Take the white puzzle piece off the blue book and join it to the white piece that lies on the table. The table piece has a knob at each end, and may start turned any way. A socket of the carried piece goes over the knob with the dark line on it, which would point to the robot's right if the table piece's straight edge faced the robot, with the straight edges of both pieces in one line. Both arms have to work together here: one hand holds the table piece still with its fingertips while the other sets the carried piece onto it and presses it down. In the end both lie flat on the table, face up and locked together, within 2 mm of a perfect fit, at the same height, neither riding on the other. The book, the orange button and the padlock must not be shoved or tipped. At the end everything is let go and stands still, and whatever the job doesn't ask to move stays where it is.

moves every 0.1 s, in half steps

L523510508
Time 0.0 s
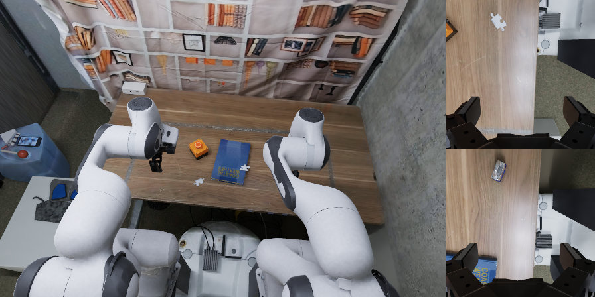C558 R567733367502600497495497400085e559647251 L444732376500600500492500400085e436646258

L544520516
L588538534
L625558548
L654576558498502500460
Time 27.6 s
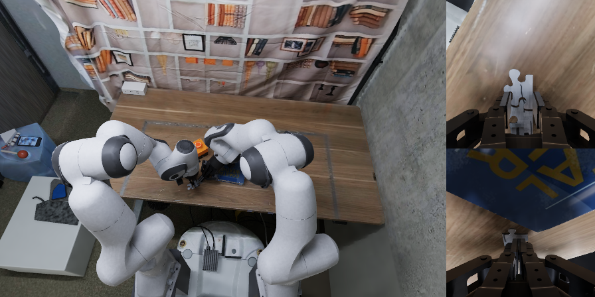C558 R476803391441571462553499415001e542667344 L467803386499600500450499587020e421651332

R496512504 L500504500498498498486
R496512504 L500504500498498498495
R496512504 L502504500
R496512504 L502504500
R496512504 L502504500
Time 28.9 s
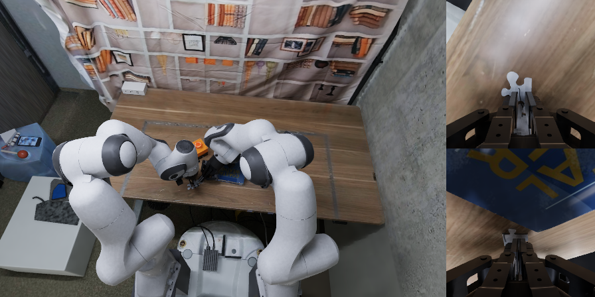C558 R476803391441571462553499415001e542667344 L466804386499600499449500586010e420652334

R496512504 L506518499
R496512504 L504520500e498512518
R496512504 L504518498
R496512504 L504512498
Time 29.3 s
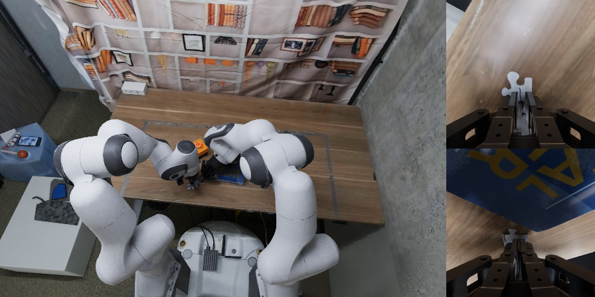C558 R476803391441571462553499415001e542667344 L466804386498600500449499586010e421652334

R496512504 L504506498
R496512504 L504500498
R496512504 L504494496
R496512504 L504488496
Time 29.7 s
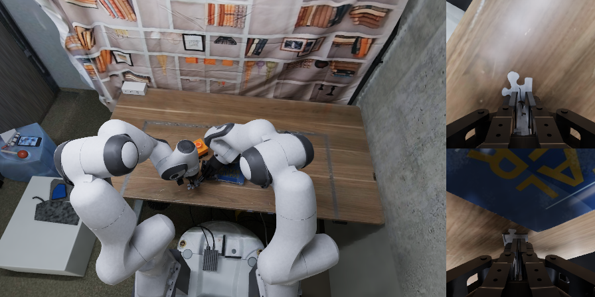C558 R476803391441571462553499415001e542667344 L466804386499600500449500586010e421652334

R496512504 L502486496
R496512504 L501488494
R496512504 L499494494
R496512504 L499500492
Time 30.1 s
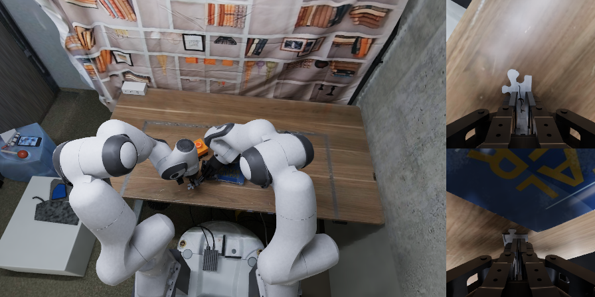C558 R476803391441571462553499415001e542667344 L467804387500600499448501585010e420652334

R496512504 L499502492
R496512504 L501506492
R496512504 L501508494
R496512504 L501510494
R496512504 L502512498
R496512504 L504510498
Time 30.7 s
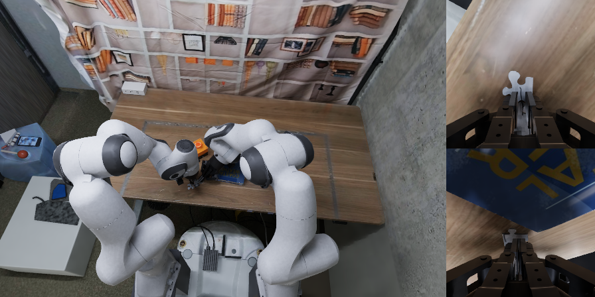C558 R476803391441571462553499415001e542667344 L466804386500600499449501586010e420652334

R496512504 L504506498
R496512504 L504502498
R496512504 L504500498
R496512504 L506498497
R496512504 L506498497
R496512504 L506496497
R496512504 L506496499
R496512504 L506494499
R496512504 L506494499
R496512504 L506494499
R496512504 L506492499
R496512504 L506492499
R496512504 L500500500500500500500
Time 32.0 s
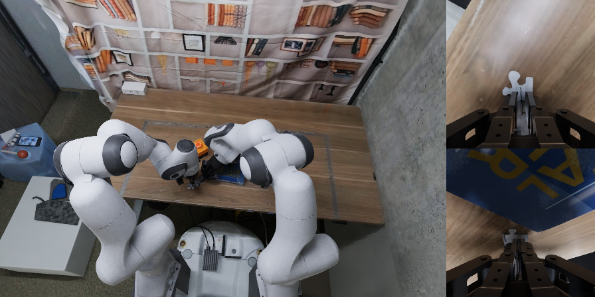C558 R476803391441571462553499415001e542667344 L467804386500600499449501586010e420652334

R496512504
R496512504
R496512504
R496512504
R496512504
R496512504
R496512504
R496512504
R496512504
R496512504
R496512504
R496512504
R496512504 L500504500
R496512504
R496512504
R496512504
R496512504
R496512504
R496512504
R496512504
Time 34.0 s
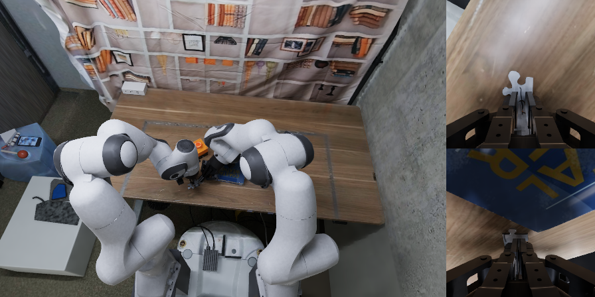C558 R476803391441571462553499415001e542667344 L467804386500600499449501586010e420653334

R496512504 L500508500
R496512504 L500508500
R496512504 L502506500
R496512504 L502502500
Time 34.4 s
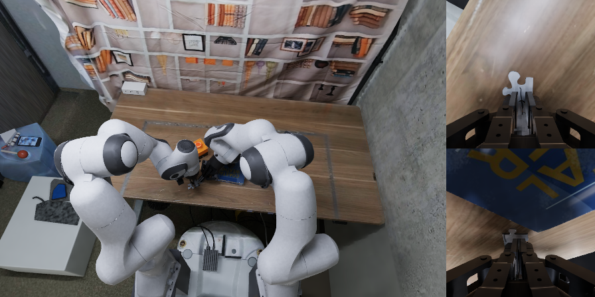C558 R476803391441571462553499415001e542667344 L467805386499600499450500587010e421653335

R496512504
R496512504 L502500500
R496512504 L502498500
R496512504
R496512504
R496512504
R496512504 L502498500
R496512504 L502496500
R496512504 L500500500500500500500
R496512504
R496512504
R496512504
R496512504
R496512504
R496512504
R496512504
R496512504
R496512504
R496512504
R496512504
R496512504 L500498500
R496512504 L500496498
R496512504 L500494498
R496512504 L500490498
R496512504 L500488498
R496512504 L500486498
R496512504 L498486498500500500534
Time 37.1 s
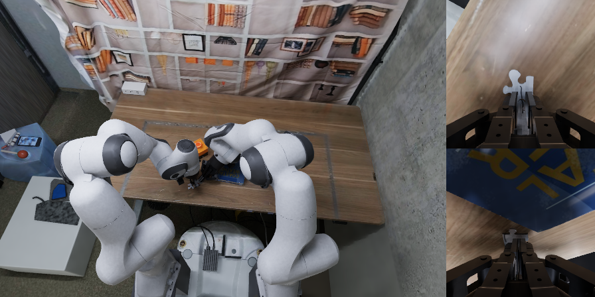C558 R476803391441571462553499415001e542667344 L467804387500600499449501586012e420653334

R496512504 L496488498500502500534
R496512504 L494488497500502502531
R496512504 L494488497500502502522
R496512504 L493488495500502502514
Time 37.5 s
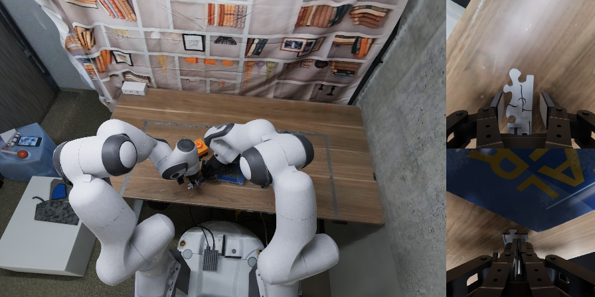C558 R476803391441571462553499415001e542667344 L467804387500600499449501586041e420652334

R496512504 L491488495500502502505
R496512504 L491490495
R496512504 L491494493
R496512504 L493496493
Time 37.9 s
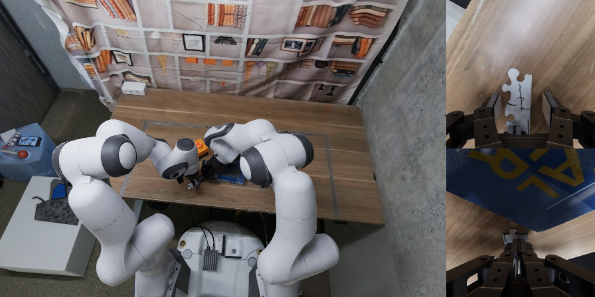C558 R476803391441571462553499415001e542667344 L467803387500600499449501586044e420652333

R496512504 L495496492
R496512504 L495496494
R496512504 L498496496
R496512504
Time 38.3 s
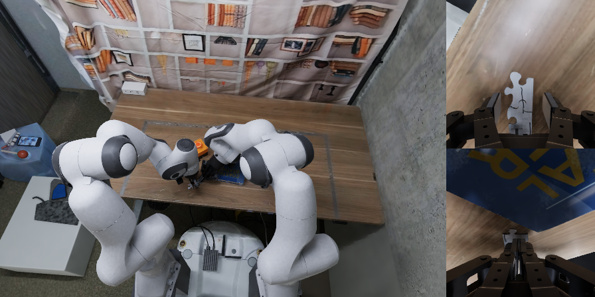C558 R476803391441571462553499415001e542667344 L466802386499600499450501586044e421651332

R496512504
R496512504
R496512504
R496512504
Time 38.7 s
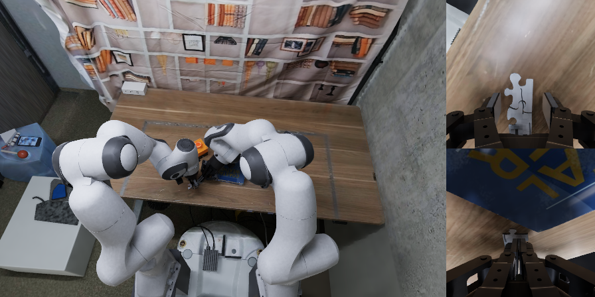C558 R476803391441571462553499415001e542667344 L466802386498600499450500586044e421651332

R496512504 L502500502502500498466
R496512504 L502504502502500498466
R496512504 L502504502502500498470
R496512504 L502504502502500498479
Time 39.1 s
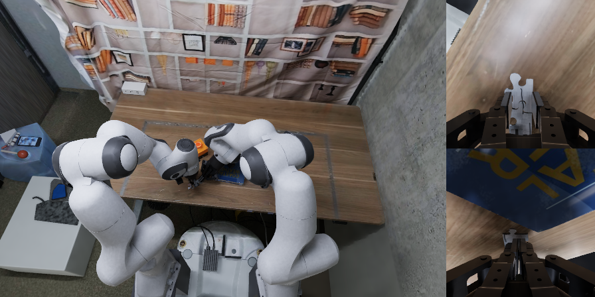C558 R476803391441571462553499415001e542667344 L466802386498600499450500586022e421651332

R496512504 L502504502502500498488
R496512504 L502504502
R496512504 L502504502
R496512504 L500504502
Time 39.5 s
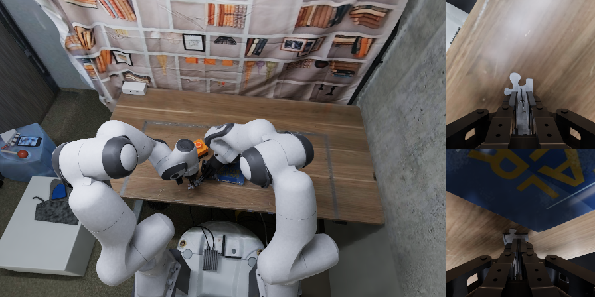C558 R476803391441571462553499415001e542667344 L466802386499600499450500586010e421651332

R496512504 L502504502
R496512504 L504504502
R496512504 L506502499
R496512504 L506502499
